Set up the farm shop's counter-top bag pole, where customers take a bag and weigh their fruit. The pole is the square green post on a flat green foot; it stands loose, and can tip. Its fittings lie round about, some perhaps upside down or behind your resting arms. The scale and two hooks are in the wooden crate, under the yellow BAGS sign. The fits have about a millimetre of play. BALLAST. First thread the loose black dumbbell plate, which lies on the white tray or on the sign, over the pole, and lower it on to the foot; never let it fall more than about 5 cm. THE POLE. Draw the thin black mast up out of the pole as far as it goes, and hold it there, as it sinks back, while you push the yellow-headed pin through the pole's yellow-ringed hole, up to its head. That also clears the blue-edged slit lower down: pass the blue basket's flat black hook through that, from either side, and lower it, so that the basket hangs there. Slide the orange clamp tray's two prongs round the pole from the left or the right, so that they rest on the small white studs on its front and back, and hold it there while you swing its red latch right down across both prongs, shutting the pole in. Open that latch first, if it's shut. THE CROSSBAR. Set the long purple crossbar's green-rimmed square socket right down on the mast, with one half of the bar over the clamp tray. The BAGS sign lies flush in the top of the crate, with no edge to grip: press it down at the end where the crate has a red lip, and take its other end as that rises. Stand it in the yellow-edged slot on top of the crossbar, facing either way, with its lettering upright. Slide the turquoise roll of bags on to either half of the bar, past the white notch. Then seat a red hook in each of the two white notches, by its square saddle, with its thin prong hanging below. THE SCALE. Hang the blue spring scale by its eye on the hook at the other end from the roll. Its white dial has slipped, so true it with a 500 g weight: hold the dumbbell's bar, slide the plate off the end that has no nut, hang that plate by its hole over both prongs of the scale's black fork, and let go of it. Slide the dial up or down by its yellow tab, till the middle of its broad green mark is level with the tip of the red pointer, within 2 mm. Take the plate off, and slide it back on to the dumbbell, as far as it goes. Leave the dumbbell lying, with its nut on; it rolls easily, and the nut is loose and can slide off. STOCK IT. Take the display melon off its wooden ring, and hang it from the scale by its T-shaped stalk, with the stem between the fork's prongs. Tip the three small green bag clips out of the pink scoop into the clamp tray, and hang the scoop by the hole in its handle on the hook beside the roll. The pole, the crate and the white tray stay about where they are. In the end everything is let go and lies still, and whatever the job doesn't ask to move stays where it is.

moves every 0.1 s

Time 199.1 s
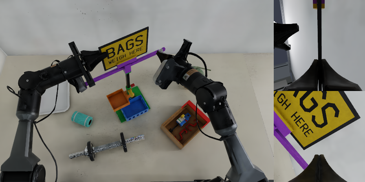C564 R518644356447531579539426555000 L475637350587500549451500587004

hold
hold
L500501500500501501529
L500501500500501500529
L500500500500500500519
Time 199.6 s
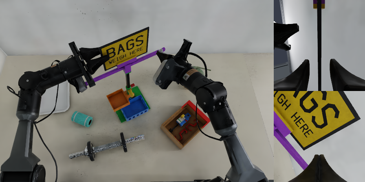C564 R518644356447531579539426555000 L475637350587500549451500587029

hold
hold
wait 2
L486501494500496500500
L472501488500492500500
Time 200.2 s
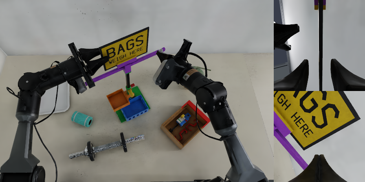C564 R518644356447531579539426555000 L474638349586500551449500586030

L469505481502492504500
L472508477505493507500
L488516472508498512500
L501524470510501517500
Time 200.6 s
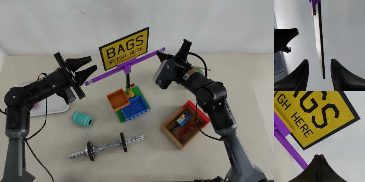C564 R518644356447531579539426555000 L466640341582504557444491582030

L508528471511504520500
L510530472512505521500
L510531473512506521500
L510531473512506521500
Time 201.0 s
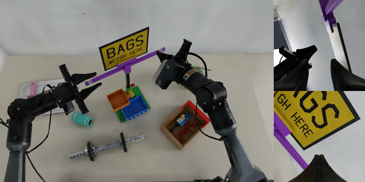C564 R518644356447531579539426555000 L470649332583517554453469582030

L509531474513507521500
L507530475513508520500
L505530476513508520500
L504530477513509520500
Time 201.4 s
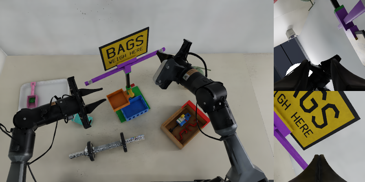C564 R518644356447531579539426555000 L473659323582529549470449581030

L503530478513509520540
L502530479512510520540
L501530480512510519538
L500530480513510519519
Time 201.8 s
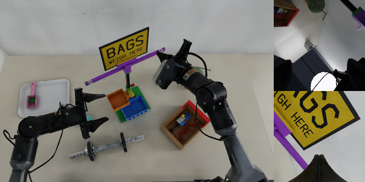C564 R518644356447531579539426555000 L474668316580541543492435575079

L499530481513511519507
L498529483513511519500
L496528486513512518500
L495528487513512518500
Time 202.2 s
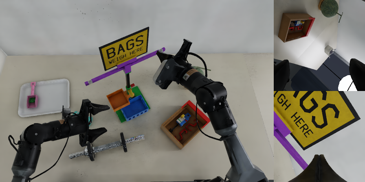C564 R518644356447531579539426555000 L474678309577552538517427566082

L494527488513512518500
L494527488512513518500
L493526490512513518500
L493526491512514517500
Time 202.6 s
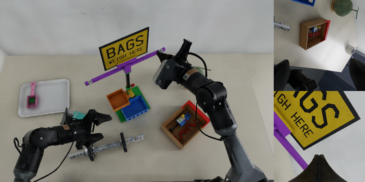C564 R518644356447531579539426555000 L473686304571562533541425553082

L492525491512514517500
L491524492512514517500
L490524494512515517500
L490523495511515517500
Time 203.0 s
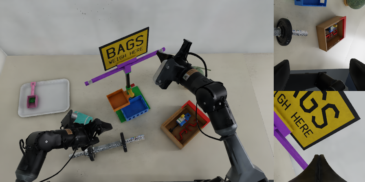C564 R518644356447531579539426555000 L470694301564571528562430535082

L490523496511516516500
L489523497510516516500
L489522498510516516500
L488522499509516517500
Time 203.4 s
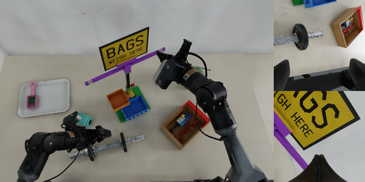C564 R518644356447531579539426555000 L467700298556579525578440515082

L488522501509517517500
L488523502508517517500
L488522503507518516500
L488522504507518516500
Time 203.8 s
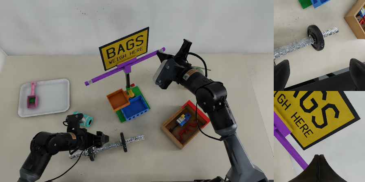C564 R518644356447531579539426555000 L463706298546586523589454493082

L488522504506518516500
L487522504506518516500
L487520506506518516500
L487520507505518516500
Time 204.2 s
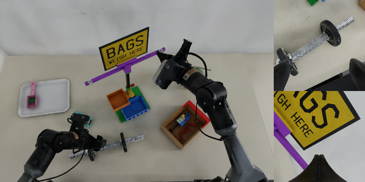C564 R518644356447531579539426555000 L459711298535592519592471472082

L492514507503512512500
L492513507503512511500
L493512508503511510500
L493511508503512510500
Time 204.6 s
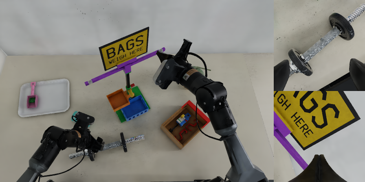C564 R518644356447531579539426555000 L457716299526595516590482459082

L495508507502508507500
L496507507502507506500
L496507508502508506500
L495508508502509507500
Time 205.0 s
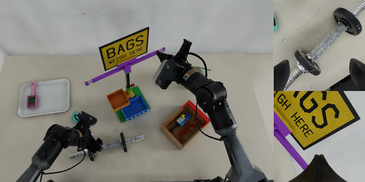C564 R518644356447531579539426555000 L455718300521596515587488451082

L495508509503510508500
L497505508503507506500
L498503507502504504500
L499502506
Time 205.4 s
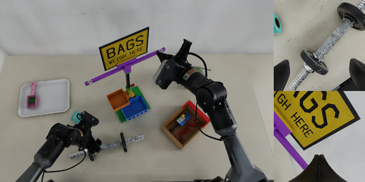C564 R518644356447531579539426555000 L454719300517597515583494445082

L501501505
L501501505
L501501505
L500500505
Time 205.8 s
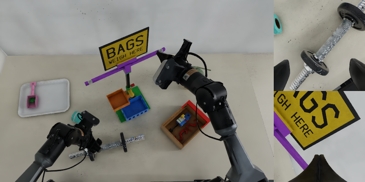C564 R518644356447531579539426555000 L454719301517597515583494445082

L500500503
hold
hold
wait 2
L496504504501506504500
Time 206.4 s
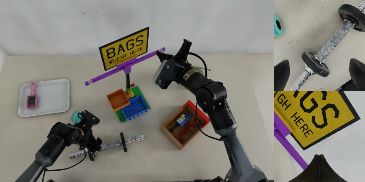C564 R518644356447531579539426555000 L454719302516597516583495444082

L493509507501513509500
L491511510501517513500
L490512511502519514500
L490511511501520514500
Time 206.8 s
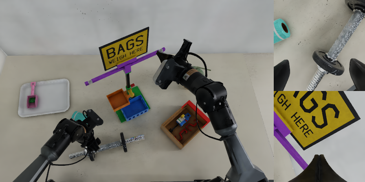C564 R518644356447531579539426555000 L451723305506599514571506430082

L490511512501520514500
L491511513500520514500
L491511514500520515500
L492512515499520515500
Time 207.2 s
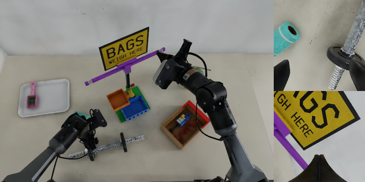C564 R518644356447531579539426555000 L447727309493599513551515416082

L492512515499520514500
L492512516499520514500
L493512516498520514500
L493512517497520514500
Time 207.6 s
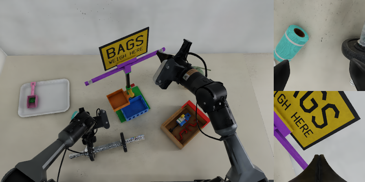C564 R518644356447531579539426555000 L445732315480597513528519406082

L493512517497520514500
L493513517497520514500
L494514517496520514500
L494515518495519514500
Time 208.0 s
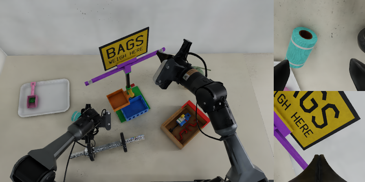C564 R518644356447531579539426555000 L442737320469594514504516401082

L494516518495519514500
L494517518495519514500
L495516516495518512500
L496512512496514509500
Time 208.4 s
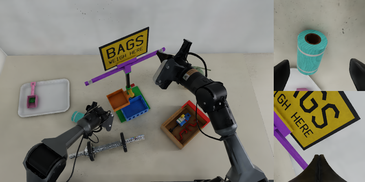C564 R518644356447531579539426555000 L441743327460590516481509402082

L496510509497510507500
L496508508497508506500
L496508507497506505500
L496507505498505504500
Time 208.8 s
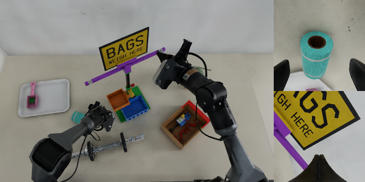C564 R518644356447531579539426555000 L440746329456588517472504404082

L495506504498504504500
L495506504498504504500
L495506504498504504500
L495505504499503503500
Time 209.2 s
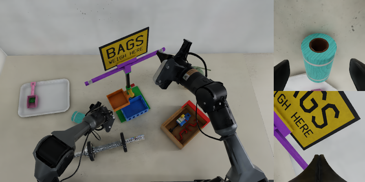C564 R518644356447531579539426555000 L440748331454587517466501406082

L496502502499502502500
L496500501
L496499499
L496499499
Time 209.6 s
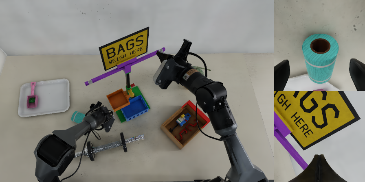C564 R518644356447531579539426555000 L439749331454587518465500406082

L496499499
L496499499
L497499499
L498499499
L498499499
L498499499
L498499499
hold
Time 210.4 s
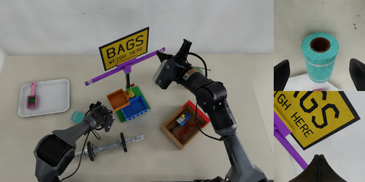C564 R518644356447531579539426555000 L439749331454587518465500406082

hold
hold
hold
hold
L496508501
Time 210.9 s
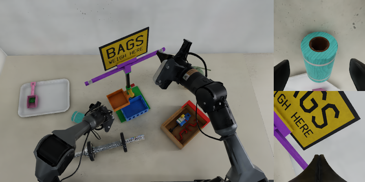C564 R518644356447531579539426555000 L438749331453587517465500406082

L492516503
L490523504
L490527505
L493521504
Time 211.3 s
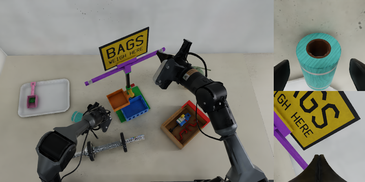C564 R518644356447531579539426555000 L435754333452586517465499406082

L496515503
L498512501
L499511501
L500509500
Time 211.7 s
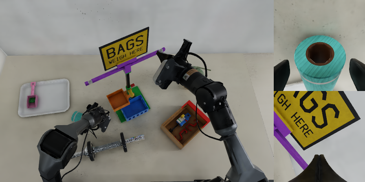C564 R518644356447531579539426555000 L433757333453586517464499407082

L501507499
L501505499
L501505499
L501505499500500499460
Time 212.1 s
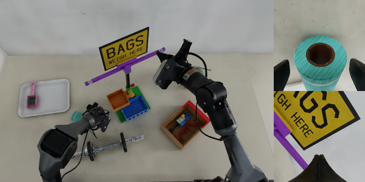C564 R518644356447531579539426555000 L433757334453586517465499407075

L501505498500500499460
L501504499500500500460
L501503499500500500460
L501503499500500500460
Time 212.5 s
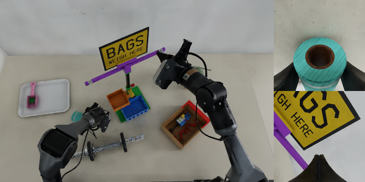C564 R518644356447531579539426555000 L433758333453586518465500406054

L501502499500500500460
L501493499
L501484499
L500477499
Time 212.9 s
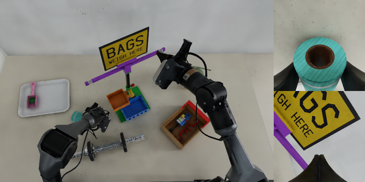C564 R518644356447531579539426555000 L433757333453586518464499407054

L500469499
L500474500
L501481501
L502487502
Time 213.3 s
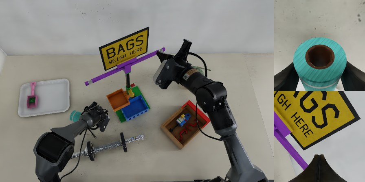C564 R518644356447531579539426555000 L433752333452586517464499407054

L502489502
L502489502
L502490502
L501492502
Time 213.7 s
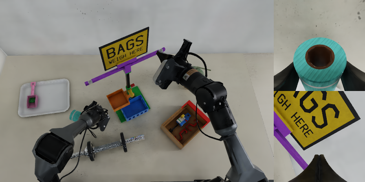C564 R518644356447531579539426555000 L433751333453586517465499406054

L501495501
L500497501
hold
hold
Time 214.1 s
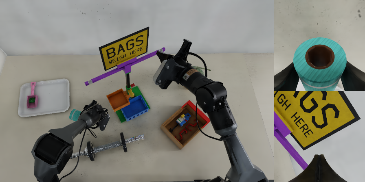C564 R518644356447531579539426555000 L433750333453586517465500406054

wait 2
R487499491499496502500 L501499496503496495490
R475499482498492504500 L501498493505492490490
R474499481498491505500 L501499492505491489490
R472499477498490506500 L501500491505489488490
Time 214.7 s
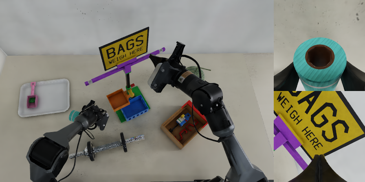C564 R511644352440530574538429560000 L434748332459589519472507404054

R470498473498489506500 L503500490506489486490
R475497477499491505500 L503500492506490488490
R475495474499491505500 L503500492506489487490
R474495472499490506500 L504499492507488486490
